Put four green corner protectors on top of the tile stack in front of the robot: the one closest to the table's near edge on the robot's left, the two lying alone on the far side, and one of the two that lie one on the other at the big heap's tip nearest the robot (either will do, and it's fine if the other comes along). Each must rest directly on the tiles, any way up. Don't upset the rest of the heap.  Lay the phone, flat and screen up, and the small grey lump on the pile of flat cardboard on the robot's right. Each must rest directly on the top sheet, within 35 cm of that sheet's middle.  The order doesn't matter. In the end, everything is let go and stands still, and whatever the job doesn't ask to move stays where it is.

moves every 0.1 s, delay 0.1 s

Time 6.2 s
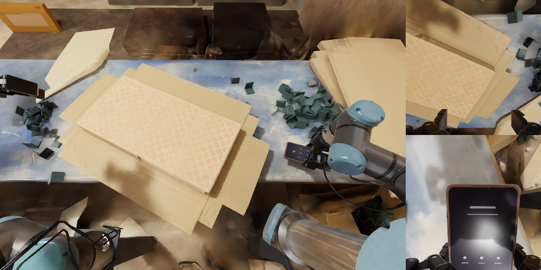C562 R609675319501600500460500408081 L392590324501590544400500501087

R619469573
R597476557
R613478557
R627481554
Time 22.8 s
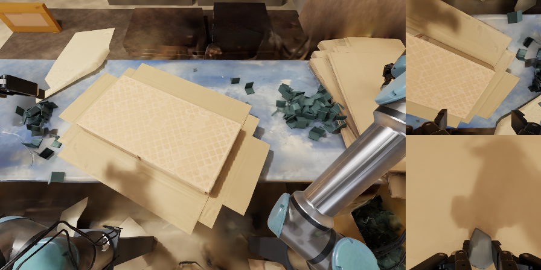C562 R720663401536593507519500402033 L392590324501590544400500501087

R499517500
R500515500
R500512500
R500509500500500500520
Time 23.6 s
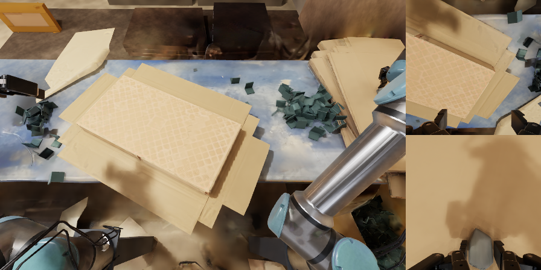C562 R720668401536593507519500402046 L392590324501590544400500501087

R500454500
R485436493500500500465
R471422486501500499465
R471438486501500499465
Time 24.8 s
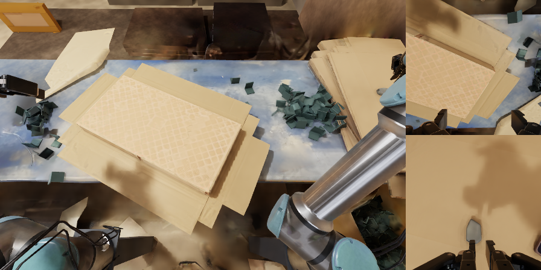C562 R712647397537593508519500402018 L392590324501590544400500501087

R501502501
R501502501
R501502501
R501502501
R501502501
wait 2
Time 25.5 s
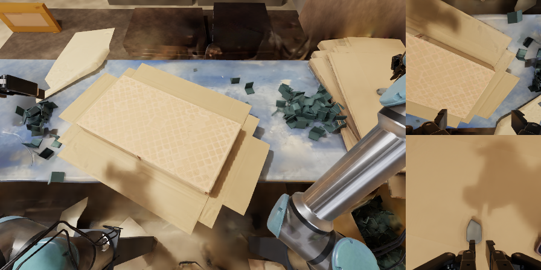C562 R712648397537593508519500402018 L392590324501590544400500501087

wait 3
R495501498500501501500
R480506494501504503500
R457513487503508507500
R428520478504514511500
R402528467506520514500
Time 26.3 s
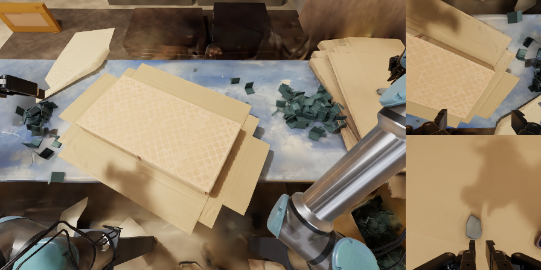C562 R708649396535594507516502401018 L392590324501590544400500501087

R379535455506525517500
R401529461504521514500
R390532452503523516500
R383535442502525517500
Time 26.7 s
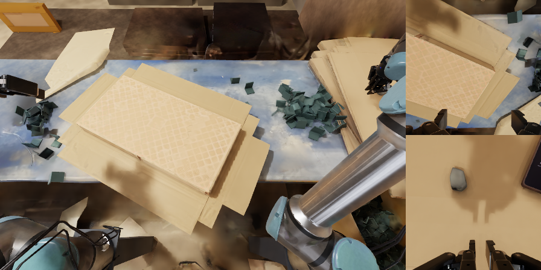C562 R684657387524597506498507400018 L392590324501590544400500501087

R405528452501520513500
R397531442500523514500
R395532436499524514500
R394533432498525514500
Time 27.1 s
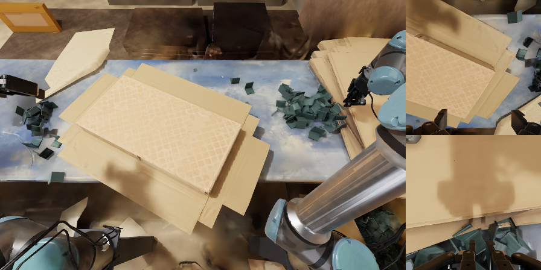C562 R662663377514599504481507402018 L392590324501590544400500501087

R418525446498519511500
R429522451498517509500
R448516462498512507500
R464511474499508505500
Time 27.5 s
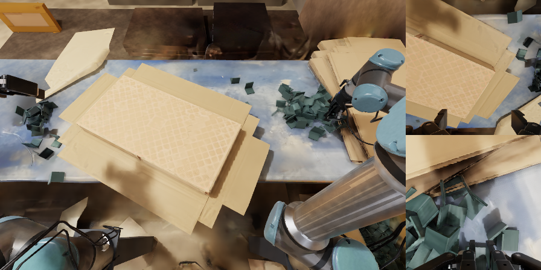C562 R638671361504600501462502408018 L392590324501590544400500501087

R478506483499505503500
R488503491500503502500
R494501495
R496500498
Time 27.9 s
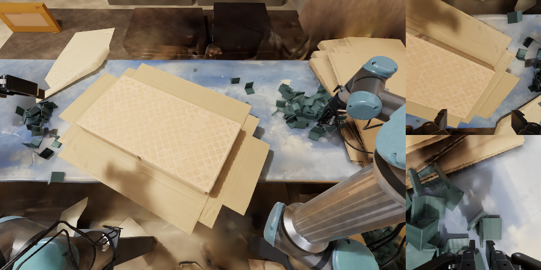C562 R631673356500600500457500410018 L392590324501590544400500501087

R498500499
hold
hold
hold
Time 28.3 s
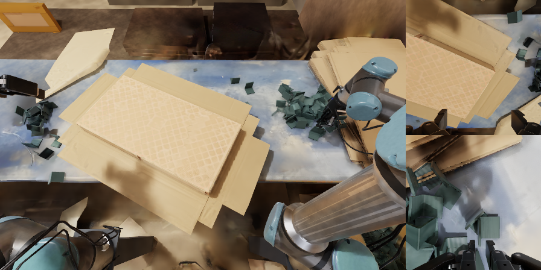C562 R631673356500600500456500410018 L392590324501590544400500501087

hold
R501506500
R501512500500499499500
R501516499500498500500
R501521499
R500523499
R500525499
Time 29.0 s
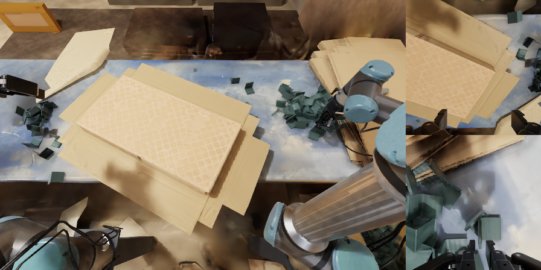C562 R631676356500600501457501410018 L392590324501590544400500501087

R500522499
R501517499499500500482
R501511500499500500482
R501506500499500500482
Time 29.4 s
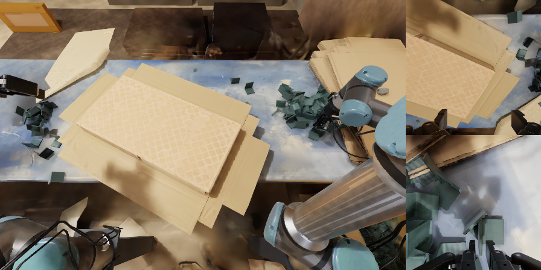C562 R631681356500600501458501409018 L392590324501590544400500501087

R501504500
R501502500
R500502500
R500502499
R500502499
R500502499
R500502499
hold
R500478499
R500454499
R485436495
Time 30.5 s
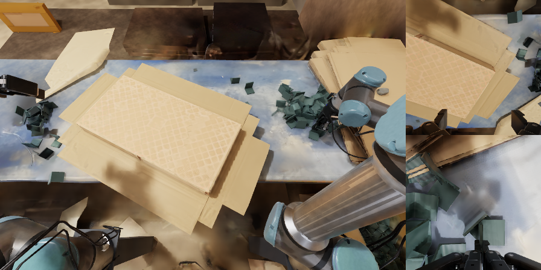C562 R631681355500600500457500410004 L392590324501590544400500501087

R469426491
R454424486
R460442488
R455442486
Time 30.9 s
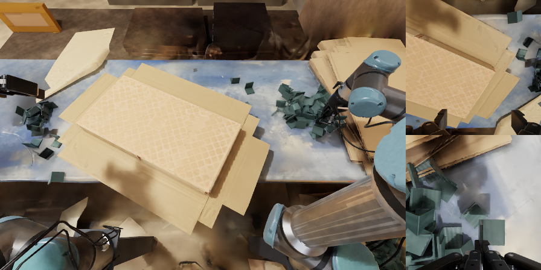C562 R626667354500600500457500410004 L392590324501590544400500501087

R452441485
R445436483
R456448487
R469463490
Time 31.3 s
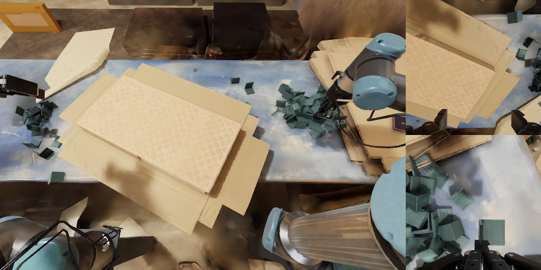C562 R613651350500600500457500410004 L392590324501590544400500501087

R482479494
R491489497
R496495499
R499497500
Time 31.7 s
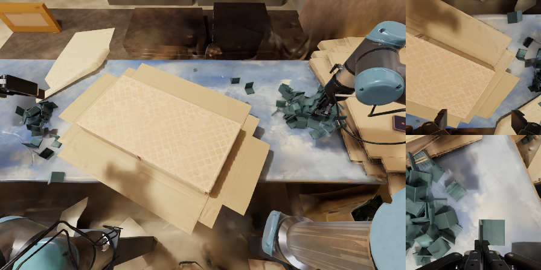C562 R607644348500600500457500410004 L392590324501590544400500501087

hold
hold
hold
hold
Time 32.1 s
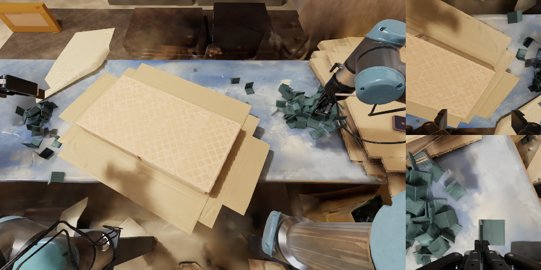C562 R607643348500600500457500409004 L392590324501590544400500501087

hold
R495501501
R480502503
R456503505
R428503506
R400504504
R375505498
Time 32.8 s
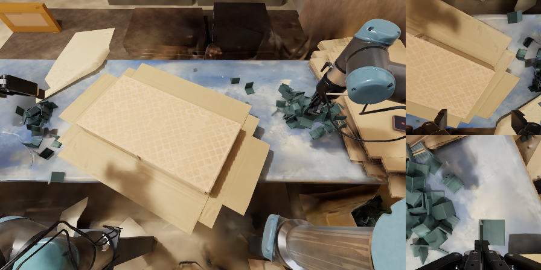C562 R598644349500600500458500409004 L392590324501590544400500501087

R397504496
R383504487
R372505476
R397504478
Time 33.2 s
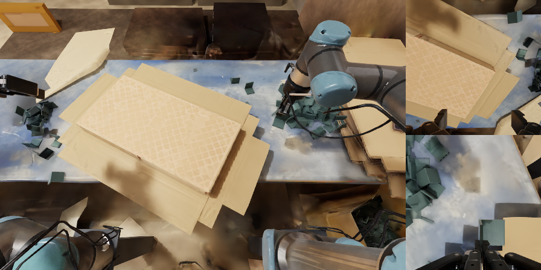C562 R571644349500600500458500409004 L392590324501590544400500501087

R384505466
R379505454
R403504460
R398504450
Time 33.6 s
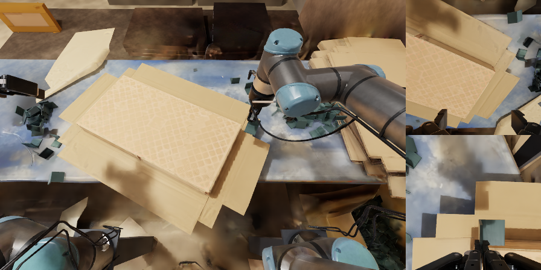C562 R543646341500600500458500409004 L392590324501590544400500501087

R402504443
R404504438
R415504440
R435503450
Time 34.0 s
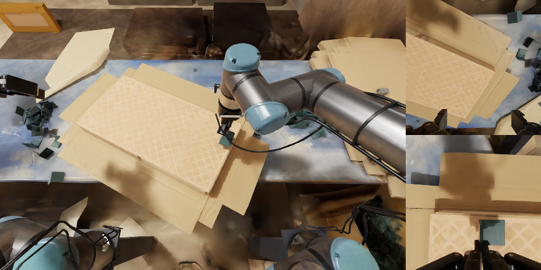C562 R519646329500600500458500409004 L392590324501590544400500501087

R457502466
R475502479
R487501489
R493501495
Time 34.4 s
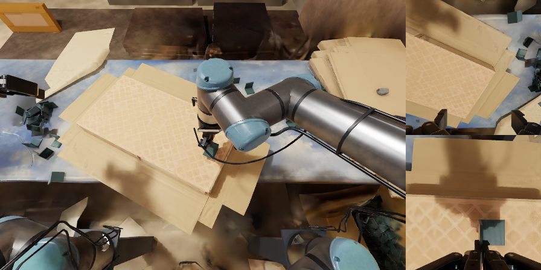C562 R507647319500600500458500409004 L392590324501590544400500501087

R497501497
R498501499
hold
hold
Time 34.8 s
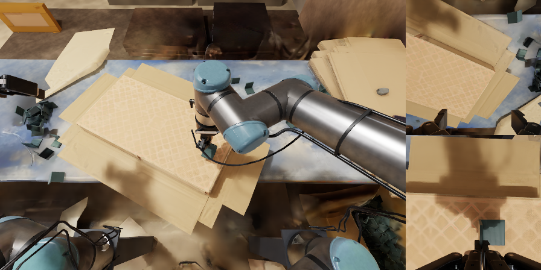C562 R506647318500600500458500409004 L392590324501590544400500501087

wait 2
R501506500
R501512500
R501517500
R501516500
R501513500
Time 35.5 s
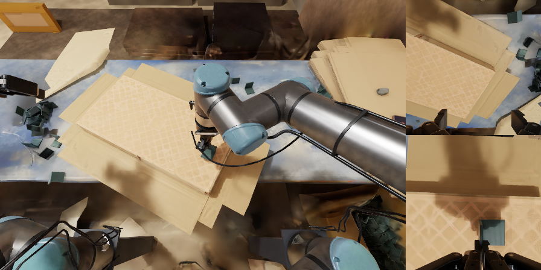C562 R506649318500600500458500409004 L392590324501590544400500501087

R501511500
R501507500500500500520
R501505500500500500520
R501503500500500500520
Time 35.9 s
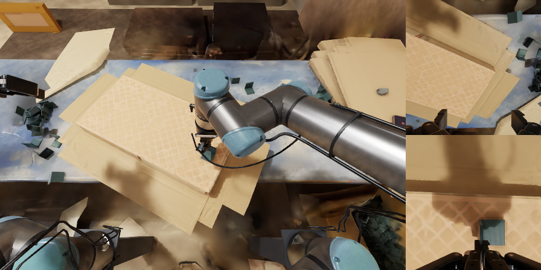C562 R506652318500600500458500409004 L392590324501590544400500501087

R501502500500500500520
R500477500500500500540
R500452500500500499540
R500453500500500500540
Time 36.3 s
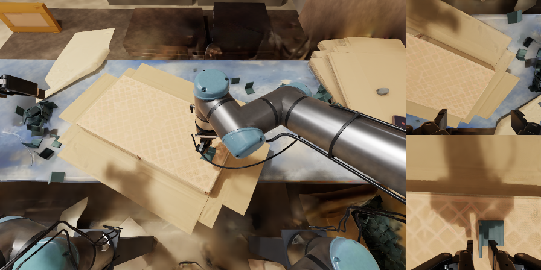C562 R506652318500600500458500409024 L392590324501590544400500501087

R500460500501500500539
R501475500501500500525
R501486500501500500510
R501493500
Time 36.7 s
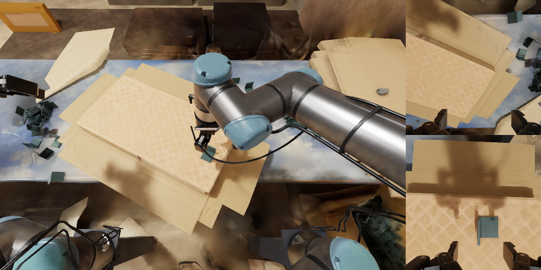C562 R506642318500600500458500409064 L392590324501590544400500501087

R500496500
R500497500
hold
hold
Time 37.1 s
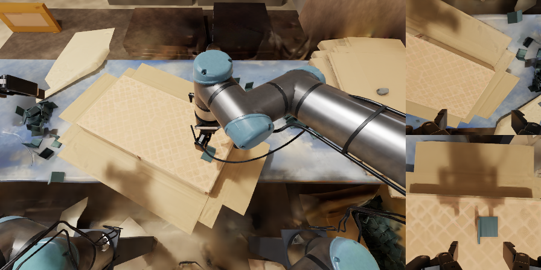C562 R506641318500600500458500409064 L392590324501590544400500501087

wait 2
R501502509499502500500
R503503535499507500500
R509508574499515500500
R520515618500525500500
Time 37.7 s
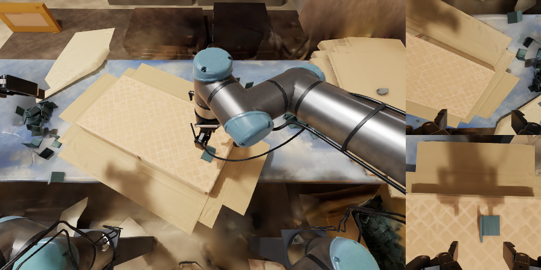C562 R506640321500600500456500410064 L392590324501590544400500501087

R519514604500522500500
R535523634500529500500
R530520603500522500500
R551532632500528500500
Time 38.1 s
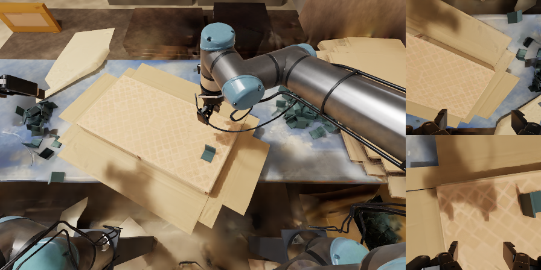C562 R510643347500600500439500421064 L392590324501590544400500501087

R543527602500522500500
R566541629500529500500
R555534598500522500500
R579548619500528500500
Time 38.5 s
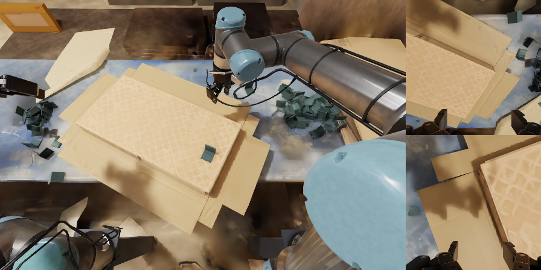C562 R521650375500600500424500435064 L392590324501590544400500501087

R564539590500522500500
R585551603500526500500
R567541577500520500500
R582549583500523500500
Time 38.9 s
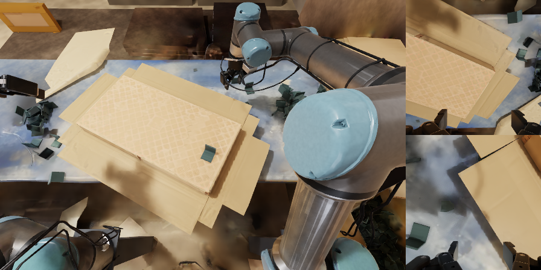C562 R538660400500600500412500452064 L392590324501590544400500501087

R584551577500522500500
R576546565500519500500
R557535546500514500500
R536523527500509500500
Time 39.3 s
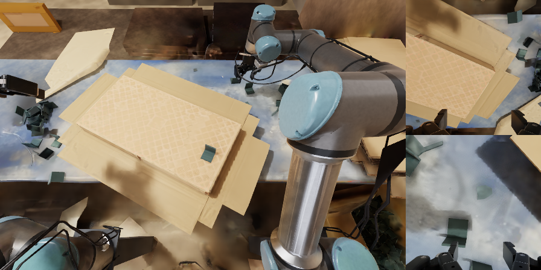C562 R556671418501600500405501468064 L392590324501590544400500501087

R520514514499505500500
R510508507
R506505503
R503504501
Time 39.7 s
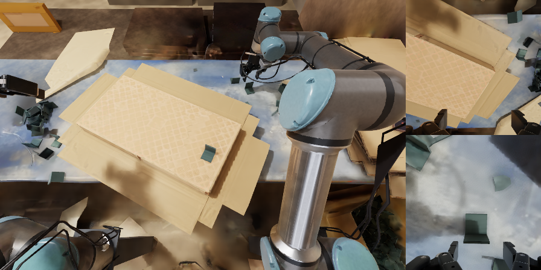C562 R563675423501600500404501473064 L392590324501590544400500501087

R502503500
hold
hold
hold
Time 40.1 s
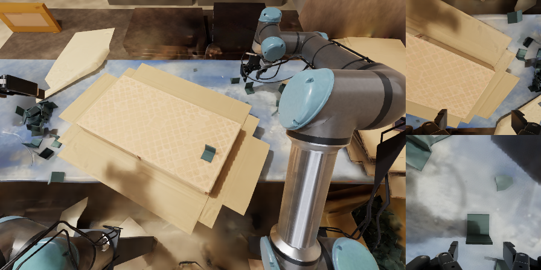C562 R564676423501600499403500474064 L392590324501590544400500501087

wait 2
R500505499
R501511499
R501516499
R501520499
R501523499
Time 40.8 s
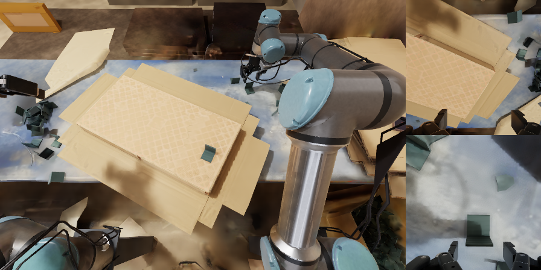C562 R564678423501600499404500474064 L392590324501590544400500501087

R501524499
R501522500
R501516500500501500460
R501511500500501500460
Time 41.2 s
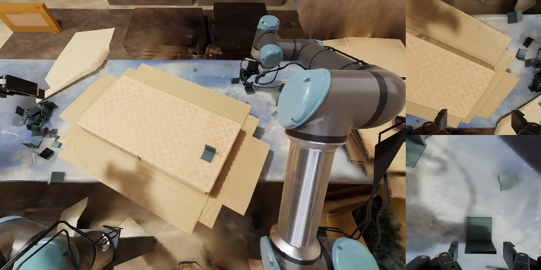C562 R564683423501600499404500474064 L392590324501590544400500501087

R500506500500501500460
R500503500
R500502500500500500468
R500502500500500500475
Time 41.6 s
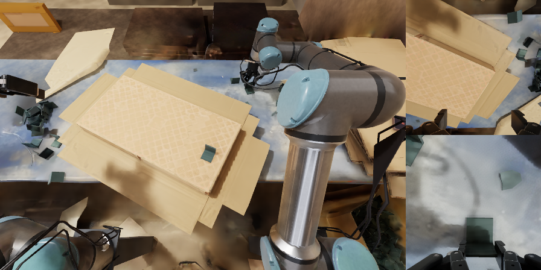C562 R564685423501600499403500474042 L392590324501590544400500501087

R500502500500500500475
R500501500500500500475
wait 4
R500477499
R500453499
R487436490
R473422483
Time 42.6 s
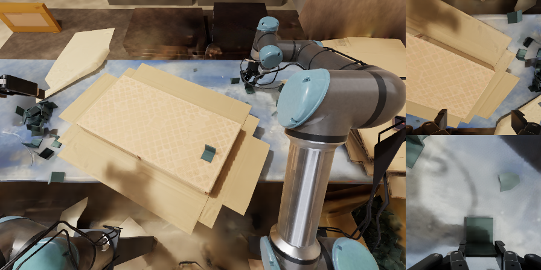C562 R564682423501600499403500474042 L392590324501590544400500501087

R460420473
R464438476
R460438473
R457438471
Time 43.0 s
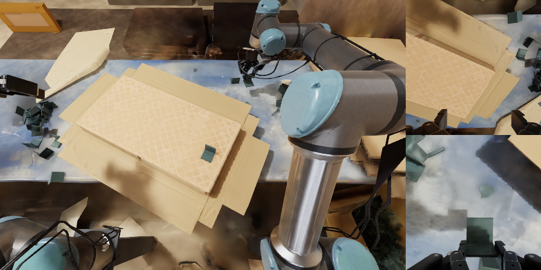C562 R557664418501600499403500474042 L392590324501590544400500501087

R452433467
R461445473
R472460481
R484475489
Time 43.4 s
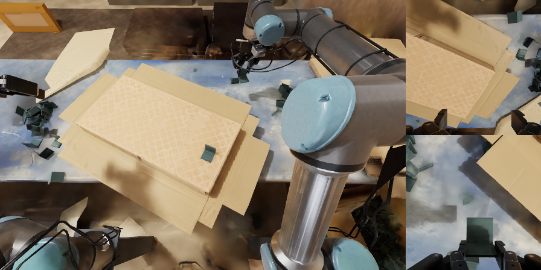C562 R547651411501600499403500474042 L392590324501590544400500501087

R492486494
R496491498
R498493499
R499495500
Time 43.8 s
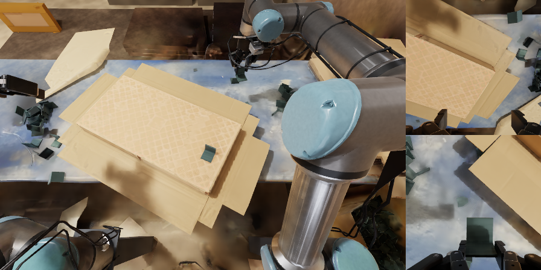C562 R544647409501600499403500474042 L392590324501590544400500501087

R499497500
hold
hold
hold
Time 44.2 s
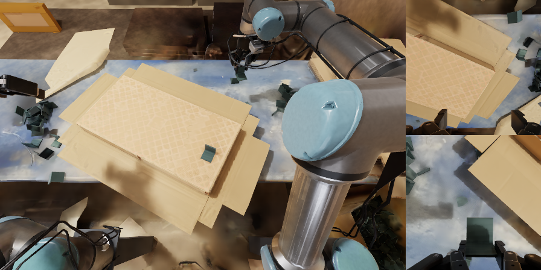C562 R544646409501600499403500474042 L392590324501590544400500501087

hold
R484502494
R442503474
R388505443
R396505446
R363506416
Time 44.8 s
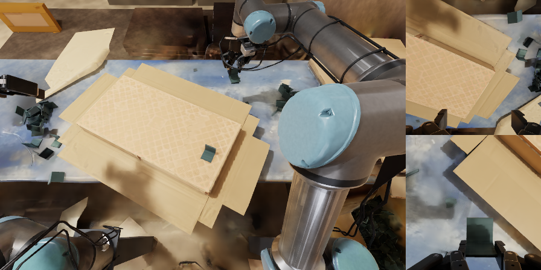C562 R536646406501600499403500474042 L392590324501590544400500501087

R396505432
R377506408
R408505428
R402506414
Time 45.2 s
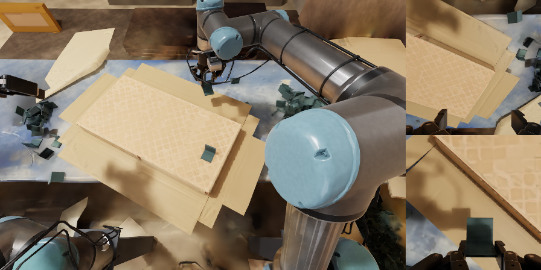C562 R503647386501600499403500474042 L392590324501590544400500501087

R418505422
R439504440
R461503460
R479502477
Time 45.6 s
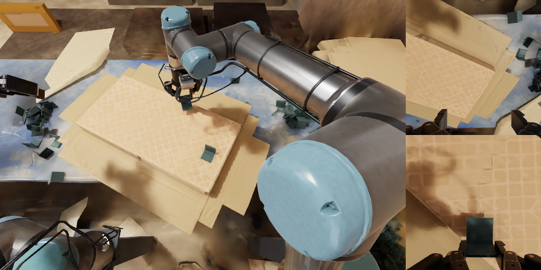C562 R484648369501600499403500474042 L392590324501590544400500501087

R490502488
R496501494
R499501498
hold
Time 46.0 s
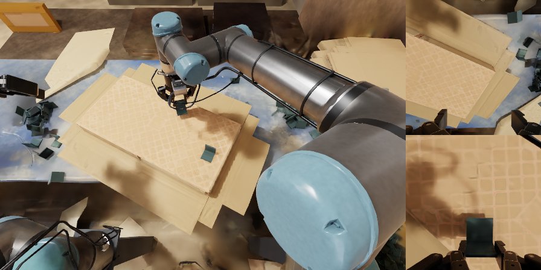C562 R479649364501600499403500474042 L392590324501590544400500501087

hold
R502500502
R502500502
R501500502
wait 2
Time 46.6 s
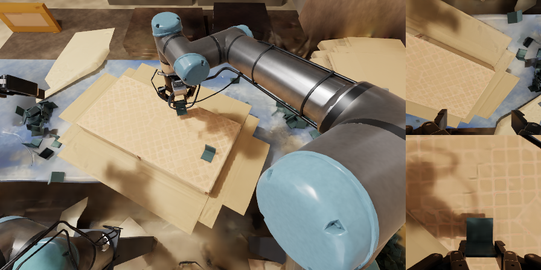C562 R479649364501600499403500474042 L392590324501590544400500501087

hold
R500506500
R500513500
R500518499
R500518499
R500515499
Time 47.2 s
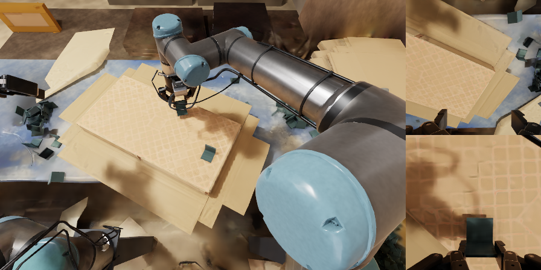C562 R479650364501600500403500474042 L392590324501590544400500501087

R500512499
R500509499500500500520
R500507499500500500520
R500505499500500500520
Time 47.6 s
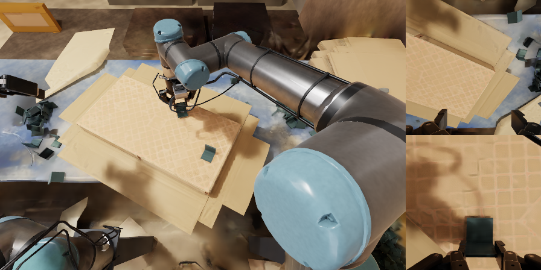C562 R479653364501600500403500474042 L392590324501590544400500501087

R500503499500500500520
R500478499500500500514
R500454499
R500454499
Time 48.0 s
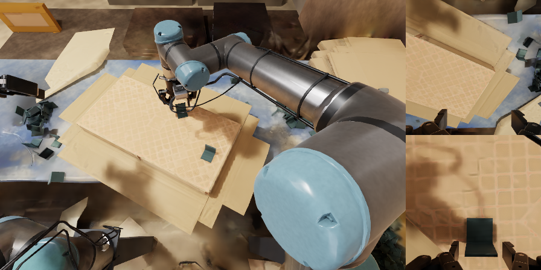C562 R479653364501600499403500474062 L392590324501590544400500501087

R500460500
R500474499
R500485499
R500492500
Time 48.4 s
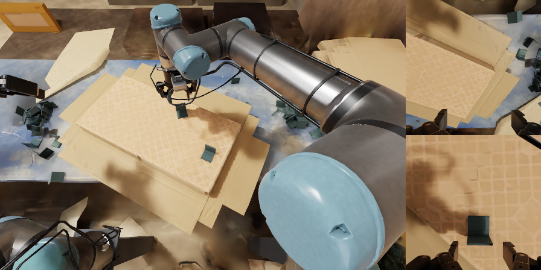C562 R479643364501600499403500474063 L392590324501590544400500501087

R499498500
R499502500
R499504500
R499505500
